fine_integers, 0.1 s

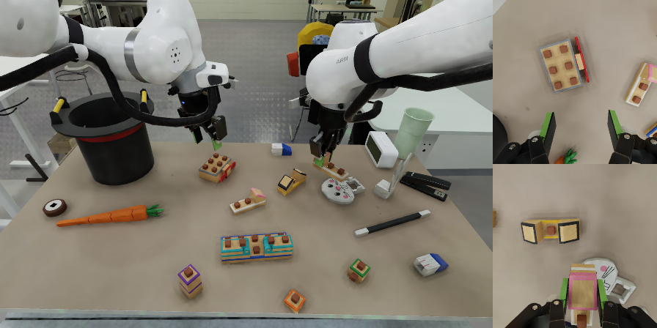R 534 -215 108, -1 0 -100, 67 -74 0, 32. L 547 101 148, 7 -14 -99, -60 -80 7, 63. Camera -64 7 562, 78 -1 -62, -1 -100 1
53420,-21546,10756,-29318,-11271,142,3166,54725,10095,14752,28699,-9551,1638,6323

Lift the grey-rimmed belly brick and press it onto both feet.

52753,-21194,10774,-29612,-10537,2,4,56158,10108,14096,29149,-9052,1311,6313
